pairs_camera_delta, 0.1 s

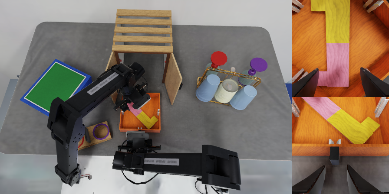R -26 182 812, 1 -31 95, 100 2 -1, 29. L -58 35 842, 12 51 85, -72 64 -28, 57. Camera 855, 1 -40 -92

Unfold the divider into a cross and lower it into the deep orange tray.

R: position x=+2 y=+1 z=-9 rotation rx=+0.4 ry=+0.3 rz=+0.2 grip=+1 | L: grip=+1
